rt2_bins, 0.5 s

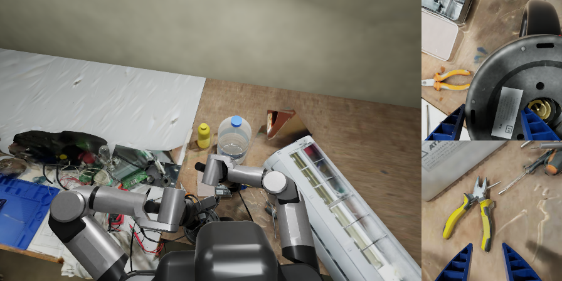R 409 -154 73, 6 -57 -82, -96 18 -20, 30. L 242 73 205, 15 -22 -96, -92 -39 -5, 53. Camera 50 13 1150, 49 -1 -87, -3 -100 -1

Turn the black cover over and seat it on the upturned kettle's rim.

0 127 125 125 122 128 123 179 128 128 128 128 128 128 222
